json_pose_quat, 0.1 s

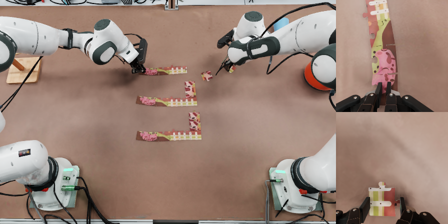R 565 -312 10, -1 0 -100, 68 -73 0, 54. L 540 158 16, -3 -37 -93, -100 9 0, 12. Camera -87 6 1038, 35 2 -94, 1 -100 -2
{"right": {"position": [0.565, -0.312, 0.010], "rotation": [0.000, -0.931, -0.365, 0.005], "gripper": 0.054}, "left": {"position": [0.540, 0.158, 0.016], "rotation": [0.139, 0.664, -0.724, 0.128], "gripper": 0.012}}

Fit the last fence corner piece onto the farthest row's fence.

{"right": {"position": [0.564, -0.312, 0.011], "rotation": [-0.003, -0.931, -0.364, 0.006], "gripper": 0.042}, "left": {"position": [0.538, 0.160, 0.012], "rotation": [0.137, 0.663, -0.725, 0.125]}}
